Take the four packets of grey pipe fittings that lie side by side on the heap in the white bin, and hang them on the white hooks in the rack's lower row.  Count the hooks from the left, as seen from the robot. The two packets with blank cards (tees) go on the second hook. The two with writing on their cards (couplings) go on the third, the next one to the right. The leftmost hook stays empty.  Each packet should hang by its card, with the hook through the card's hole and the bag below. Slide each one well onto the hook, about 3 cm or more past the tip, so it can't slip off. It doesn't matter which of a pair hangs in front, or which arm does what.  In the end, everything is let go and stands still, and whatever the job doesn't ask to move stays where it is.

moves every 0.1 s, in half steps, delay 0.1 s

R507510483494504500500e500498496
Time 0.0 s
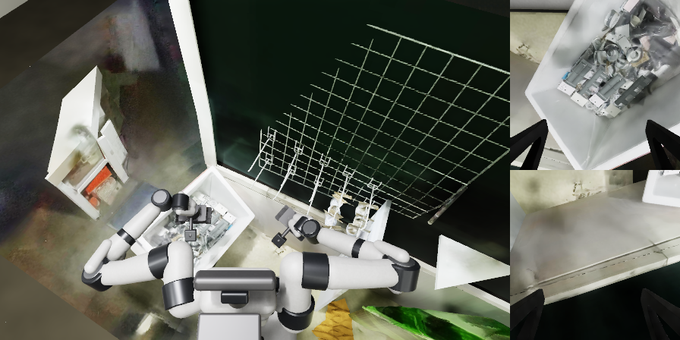C560 R537799357500596529425481564089e592702290 L440799357496600503400496497089e385740294

R524536434482514497500e500496485
R543566366461526495500e499492470
R557576310447536492500e498486456
R554564278442542490500e497484449
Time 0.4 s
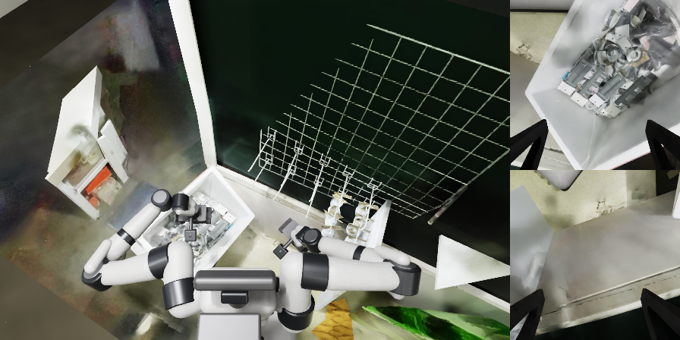C560 R542808338505599511433495574089e591701286 L440799357496600503400496497089e385740294

R542542267439544491500e493482448
R526518284445540491500e492482451
R512504320454532492500e492486460
R502496393472520495500e494492478
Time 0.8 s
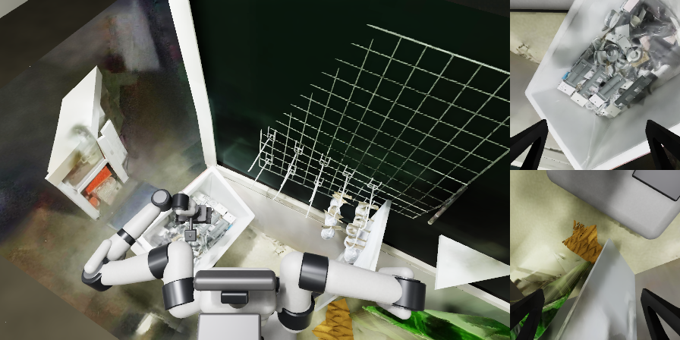C560 R549816288508593465459535584089e590698277 L440799357496600503400496497089e385740294

R500496457488510497500e497496492
R503498488
R506500502
R503500497
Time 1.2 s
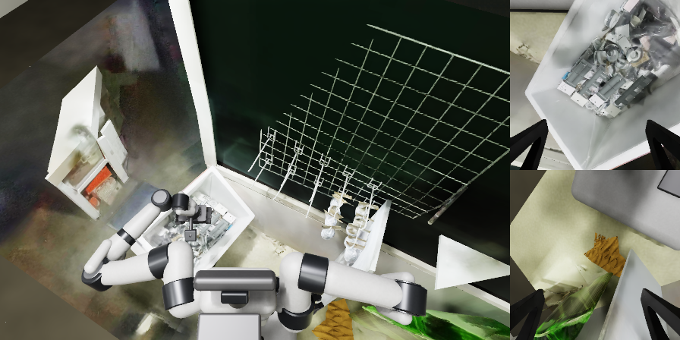C560 R549816283507591460463539584089e590697274 L440799357496600503400496497089e385740294

R504500495
R504502495
R503502497
R503500497
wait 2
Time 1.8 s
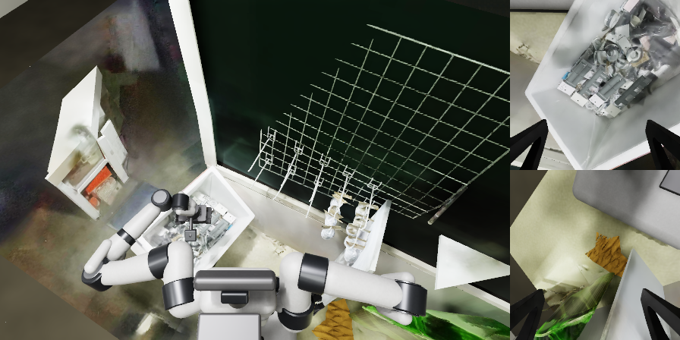C560 R549816283507591460463540584089e590697274 L440799357496600503400496497089e385740294

L504500501499498497500e500502500
L518504503496490488500e502506501
L536506508491480475500e506514502
L554508515486468464500e509522506
L568506525484460455500e512528507
L576500541482452448500e513530510
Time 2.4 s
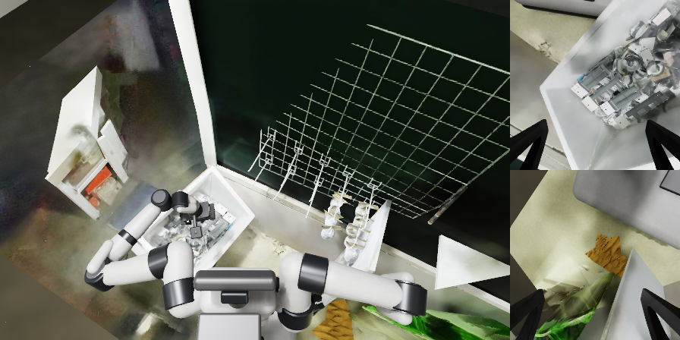C560 R549816283507591459463540584089e590697274 L448800359514599496403513480089e386743295

L576498557480442442500e517534511
L574498573479436440500e521538513
L564502588476430441500e524540516
L550512600473424444500e527542517
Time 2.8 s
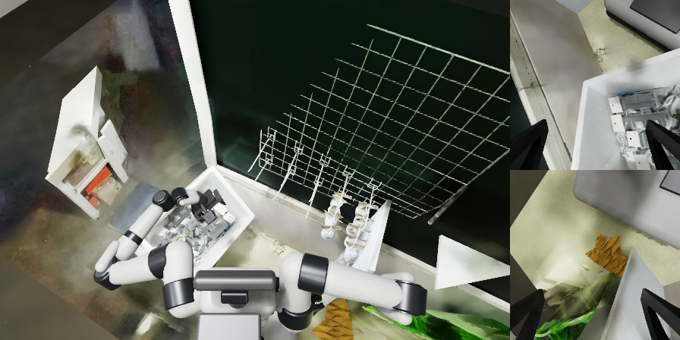C560 R549816283507591459463540584089e590697274 L464801373559581499439544434089e390751297

L534524608471420448500e531542519
L516546605470418456500e533542520
L500570597467416465500e535540520
L489590582465418475500e539538522
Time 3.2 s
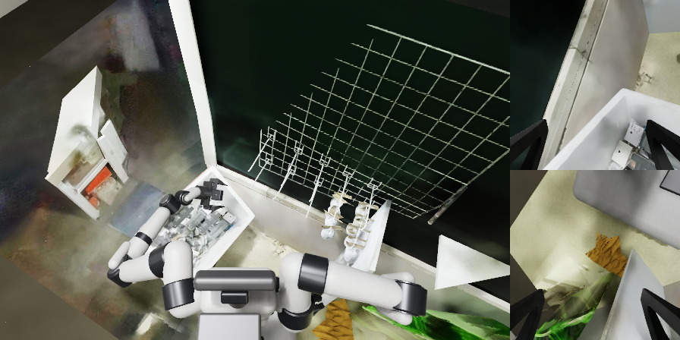C560 R549816283507591459463540584089e590697274 L468810395575561526503535406089e397759301

L480610561462424487500e540536523
L478624534461430495500e542532523
L477628508460436503500e542528523
L479628483460444510500e541526521
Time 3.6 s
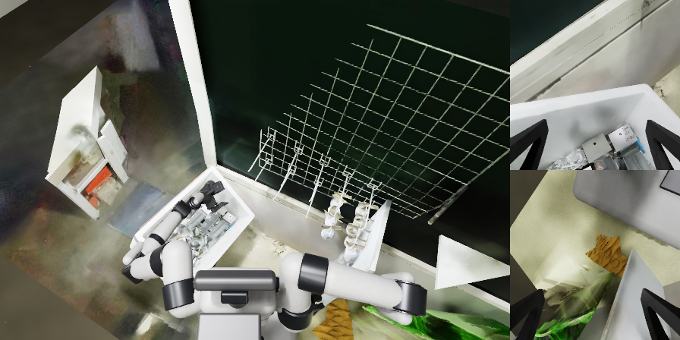C560 R549816283507591459463540584089e590697274 L462836402559568543553508415089e404766305

L481618467462454515500e539522522
L484604453462462519500e537518521
L489588448466470521500e534516518
L492568449473478519500e530512516
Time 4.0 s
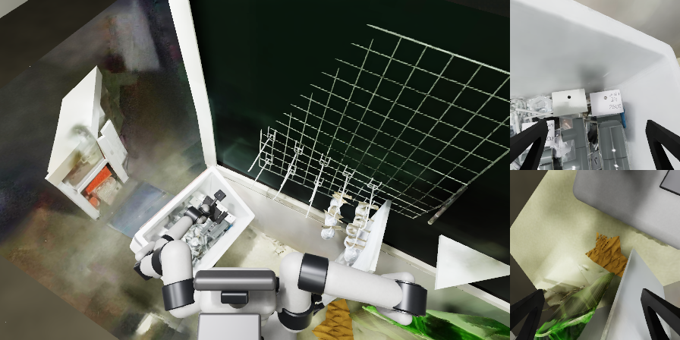C560 R549816283507591459463540584089e590697274 L457860393537586536575495434089e411770308

L494550455478484517500e523508513
L494534465484490513500e518506509
L497518481491494507500e510502506
L498506495e505500504
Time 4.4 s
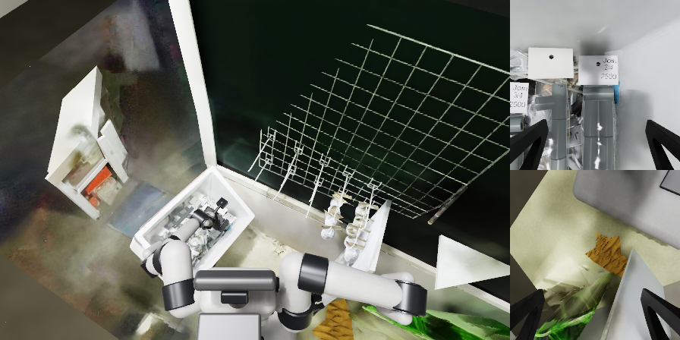C560 R549816283507591459463540584089e590697274 L456868385526592527581494441089e415771310

hold
hold
hold
hold
hold
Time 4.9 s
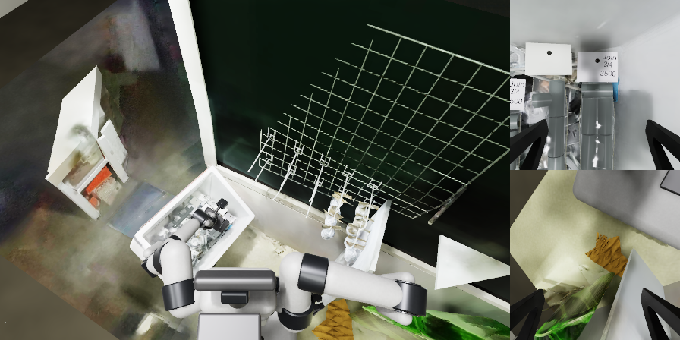C560 R549816283507591459463540584089e590697274 L456868385526593527581494441089e415771310

hold
hold
L501518498500500500465
L504536495500502500465
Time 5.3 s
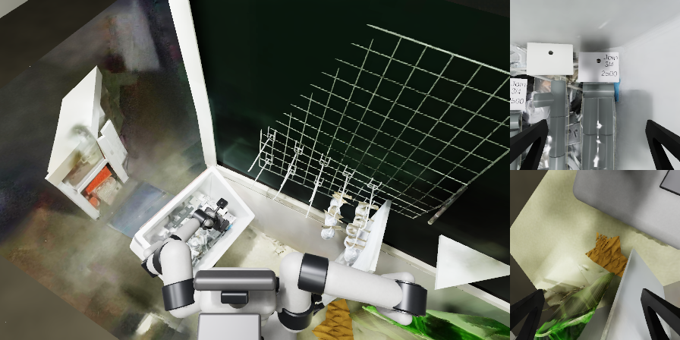C560 R549816283507591459463540584089e590697274 L456869385525593527581495442075e417772311

L506544496500502500479
L513538494
L514530491
L510522497
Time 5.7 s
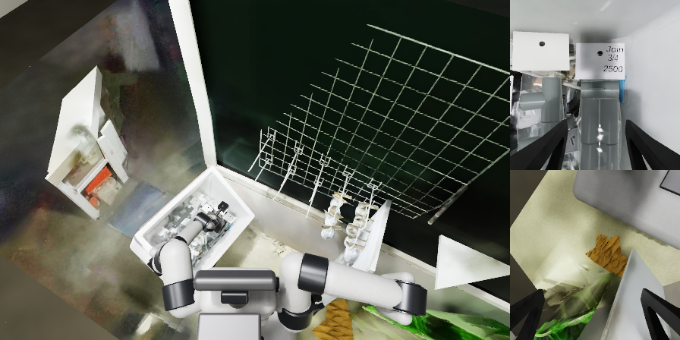C560 R549816283507591459463540584089e590697274 L456876384524594526581496441052e420773312

L504520500
L507520499
L508518497
L508512497
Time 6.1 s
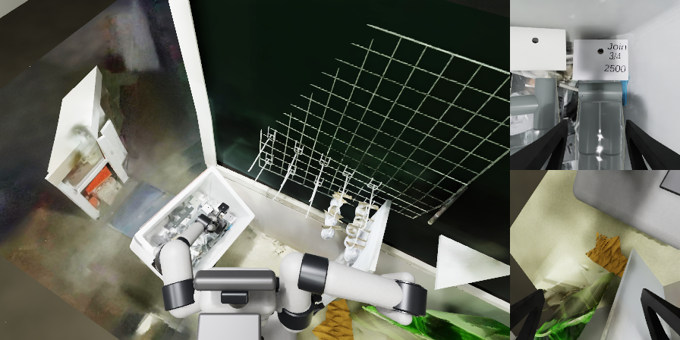C560 R549816283507591459463540584089e590697274 L456880384524593527581496441052e423775313

L506512496
L505512498
L506514496
L508510497
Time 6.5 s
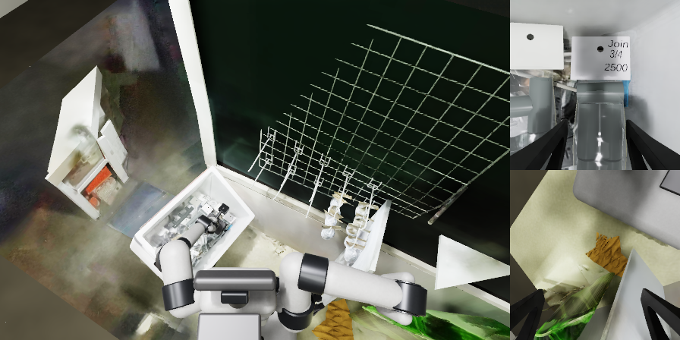C560 R549816283507591459463540584089e590697274 L456882384524593527581496441052e425775313

L506506496501502498476
L505504498501502498476
L505502498501502498486
L505502498500502496487
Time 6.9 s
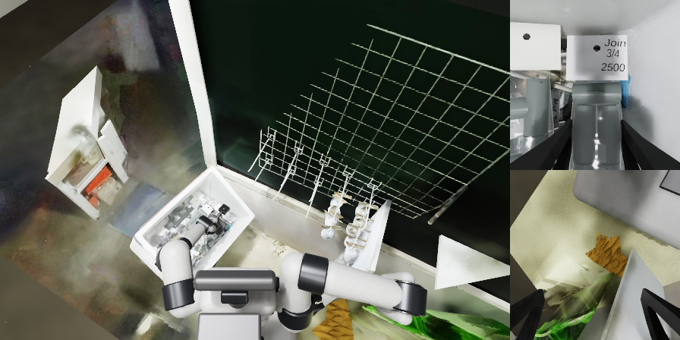C560 R549816283507591459463540584089e590697274 L456883384523593527581497441041e425776313

L503502497500502496487
L499504497
hold
hold
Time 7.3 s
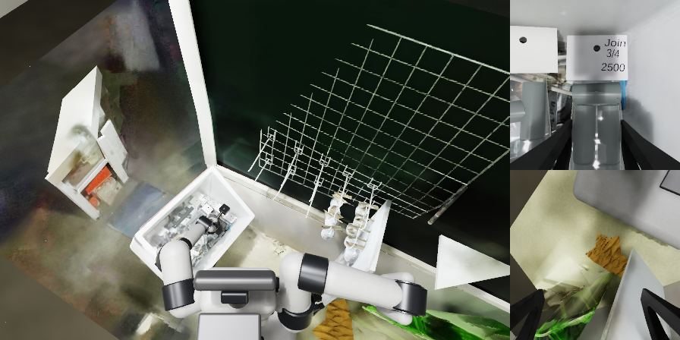C560 R549816283507591459463540584089e590697274 L457883384525593527580495440041e425776313

hold
L499502497
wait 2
L496492494
L495484491
L493460495
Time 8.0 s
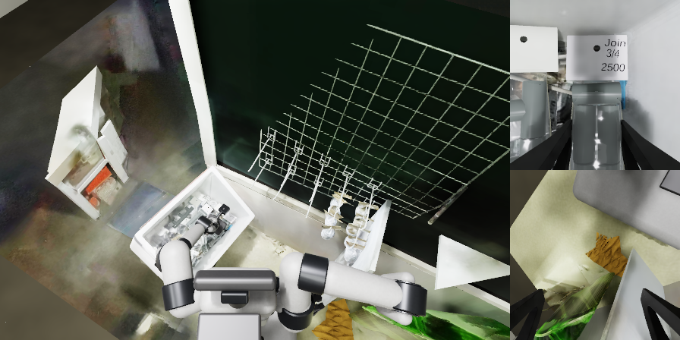C560 R549816283507591459463540584089e590697274 L456882383526593526580494441041e423775312

L497440501
L507414503509502499490
L512400498512504498490
L527410487521508491490
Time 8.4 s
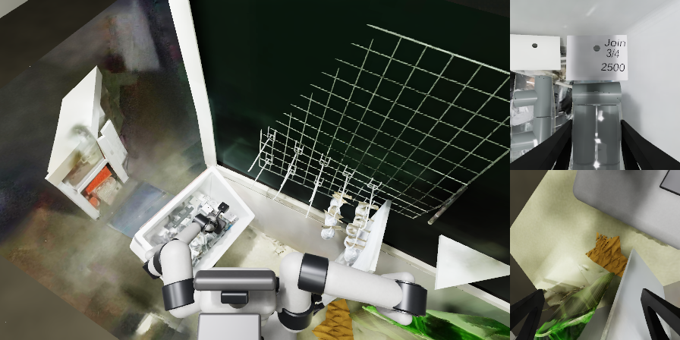C560 R549816283507591459463540584089e590697274 L459867382529591529579494440041e414772307

L539428477527512487490
L547440463528514483490
L552440461529512481490
L551434469531512482490
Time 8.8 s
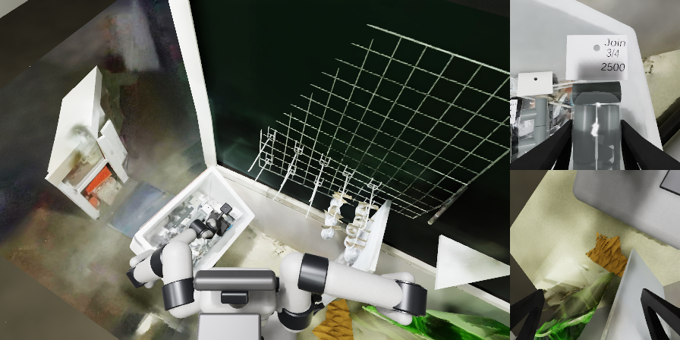C560 R549816283507591459463540584089e590697274 L468853377542580544573499432041e404768299

L551434471531512482490
L553432470531512482490
L553430470531512482490
L558426467531514482490
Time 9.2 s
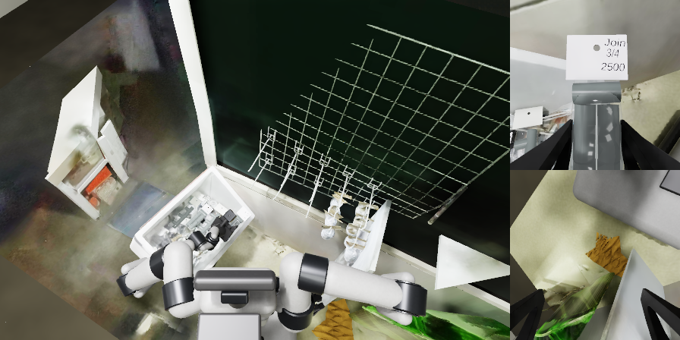C560 R549816283507591459463540584089e590697274 L478841372554565553567505426041e400766293

L559424470531512482490e492504467
L564420470531512482490e499512465
L567418469532510480490
L565414472532510480490
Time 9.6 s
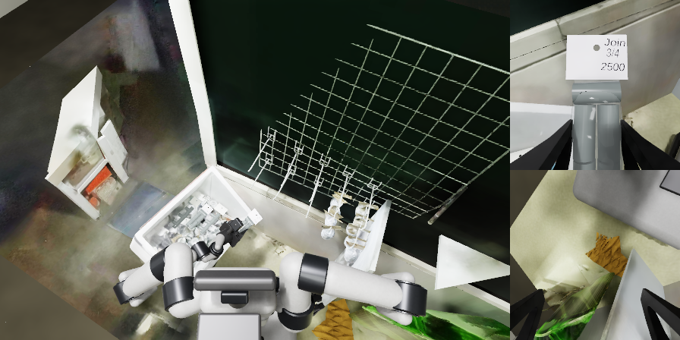C560 R549816283507591459463540584089e590697274 L490827365567545559560514421041e399767287

L568410471532512480490
L573408469532512480490
L573404473532510480490e522530477
L580398474530510478490e530538473
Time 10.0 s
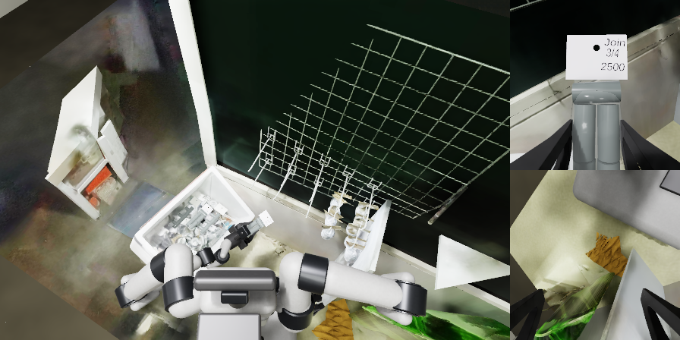C560 R549816283507591459463540584089e590697274 L505810358577522560554527420041e401770284

L578400471529510477490
L575404474527510481490
L574400476529510481490
L561410482526508483490
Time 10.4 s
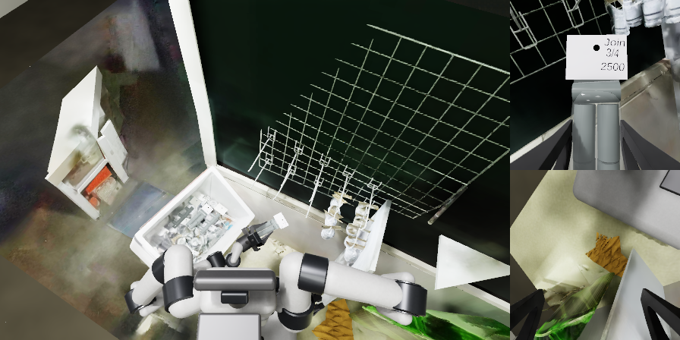C560 R549816283507591459463540584089e590697274 L518796353582504557552535422041e407776281

L552420484521506485490e537530489
L537440489515504489490e532526485
L530450489509504488490
L514468497506502491490
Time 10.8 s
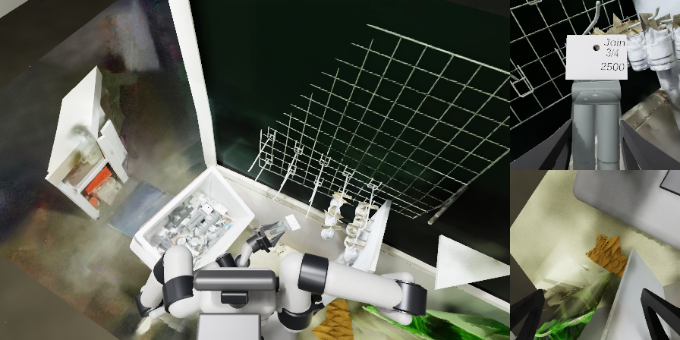C560 R549816283507591459463540584089e590697274 L527785349585491553551541425041e413780280

L506478500504502495490
L502486501
L502486501
L502486501
L502486501
L502490501
L500490500
L500492500
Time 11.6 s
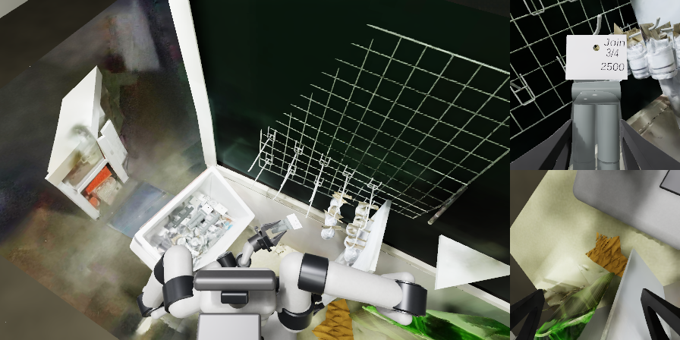C560 R549816283507591459463540584089e590697274 L528782349585488552552541425041e414781280

L500494500
hold
hold
L513484494498498499490
L523472492497496501490
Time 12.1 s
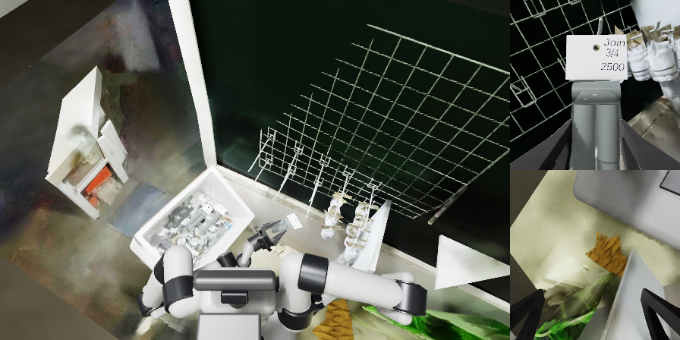C560 R549816283507591459463540584089e590697274 L529781349585488552552541425041e414781280

L529464492497494501490
L529468497498494499490
L522484500499494497490e533520481
L510498506499492497490e529518477
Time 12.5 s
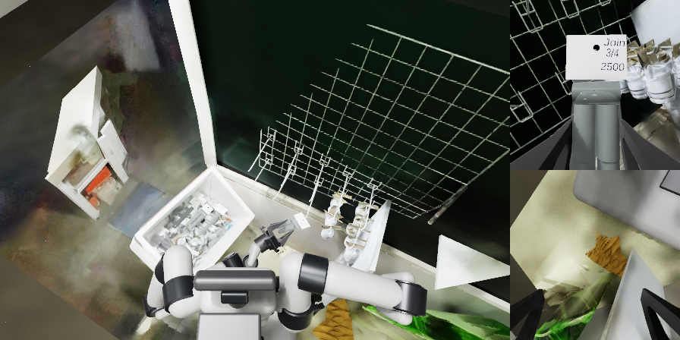C560 R549816283507591459463540584089e590697274 L535774347584488553553541426041e418783280

L505508504497494501490
L501512509499494502490
L501514509
L501514507497494501490
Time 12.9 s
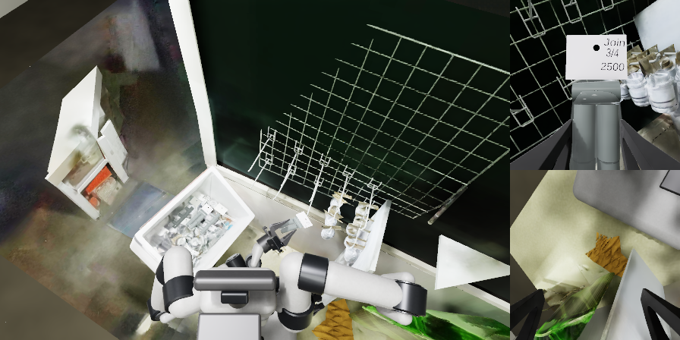C560 R549816283507591459463540584089e590697274 L536773347582486555555540427041e422785277

L501514507497494501490e518510477
L499512508e519510475
L500514506
L499510504
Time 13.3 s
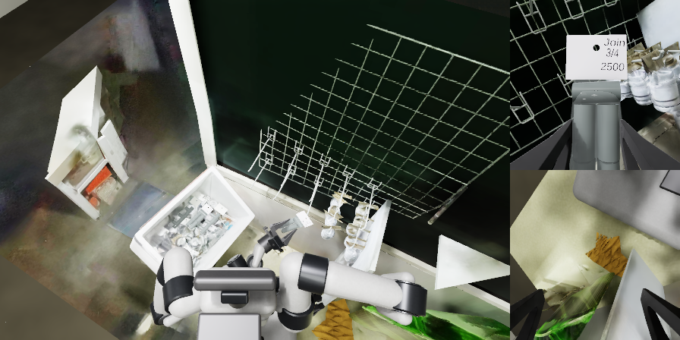C560 R549816283507591459463540584089e590697274 L537774347581486557557539428041e424787274

L499508504
L499510504
L499508504
L499508502
L500506500
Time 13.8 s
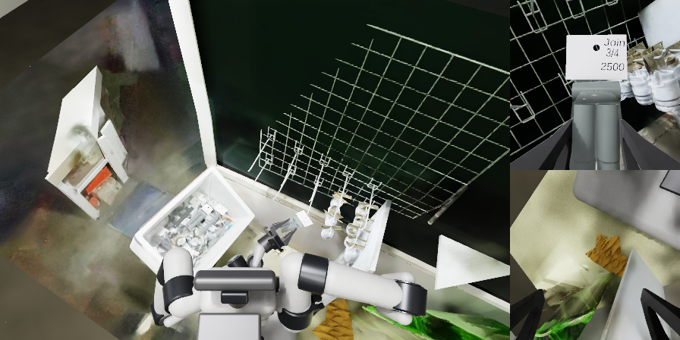C560 R549816283507591459463540584089e590697274 L537774348581487557558539428041e425787274

L500506500
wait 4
L499502502
L497502503
L499502502500498500490
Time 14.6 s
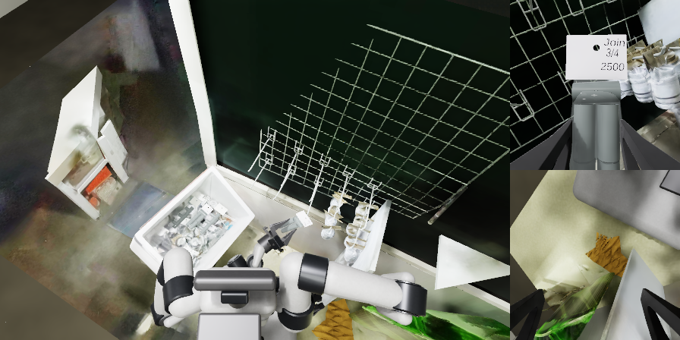C560 R549816283507591459463540584089e590697274 L536775348581487558558539428041e425787274

L502500501
L504502501499498497490e515506484
Le516508483
L504502500499498497490
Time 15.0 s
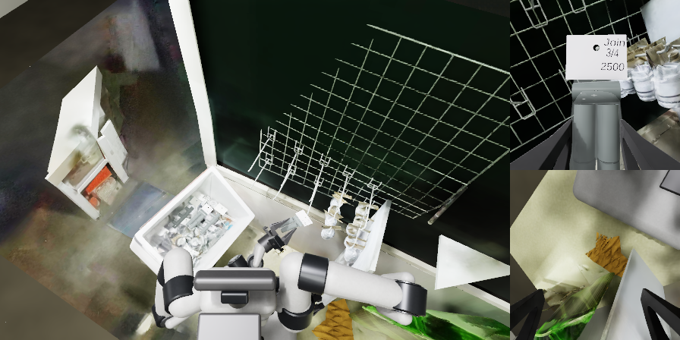C560 R549816283507591459463540584089e590697274 L536775349580487559559539429041e426788273

L504498501
L503498503501496496490
Re501502503 Le502500505
L501498503
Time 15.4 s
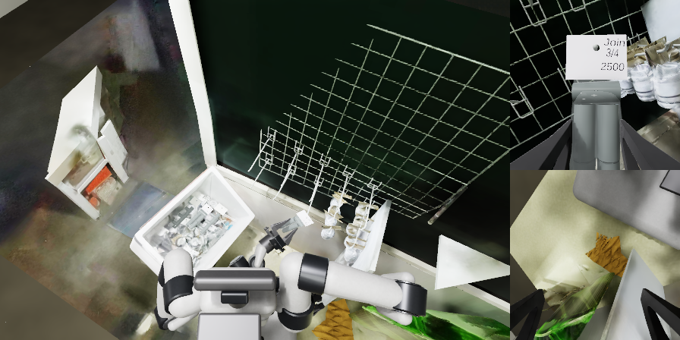C560 R549816283507591459463540584089e590697274 L537777349579487560560538430041e428788271

L501498503
Re501502503 L501498503e499500508
L500496504500496496490
L501494503
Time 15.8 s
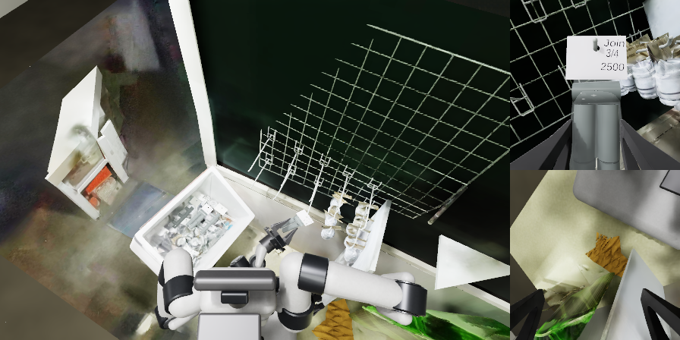C560 R549816283507591459463540584089e590697274 L537777350578487561561539430041e428789272

L501494498
L501492498
L498494499
L499494497
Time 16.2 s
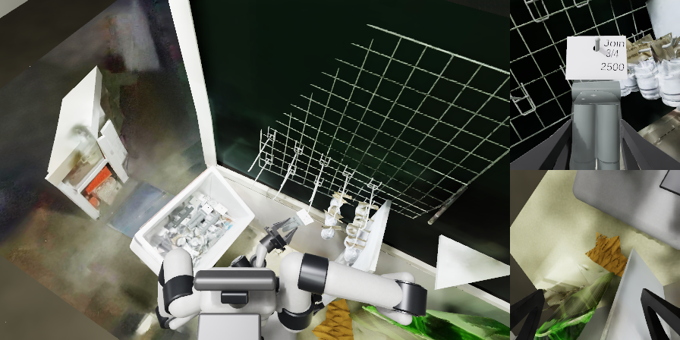C560 R549816283507591460463540584089e590697274 L538777350578486562561538431041e429789272

L501494498
L501496498
hold
hold
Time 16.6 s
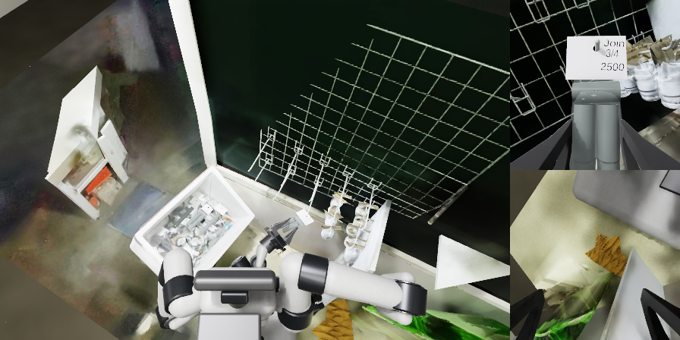C560 R549816283507591460463540584089e590697274 L538777350577486562562537431041e429789272

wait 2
L502504505503502497490
L505508509507506494490
L506516517505504498490
L506514524e527510491
L513510527503500497490e539514490
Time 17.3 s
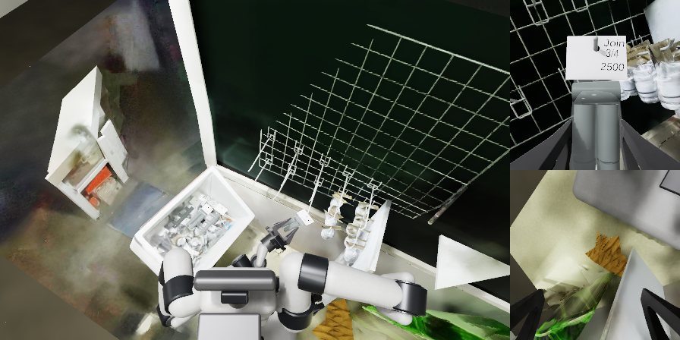C560 R549816283507591460463540584089e590697274 L539778351578481559561537430041e430789274

L517512528500500494490
L519512538500502494490
L521508545503502493490
L523508550503502493490
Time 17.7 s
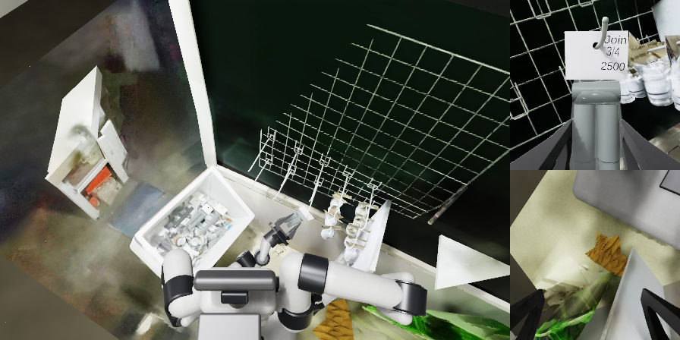C560 R549816283507591460463540584089e590697274 L542780357578477559563534430041e437792275

L524506548503504493490
L520504542503502493490
L517504539504502495490e539504520
L512502529e530502510
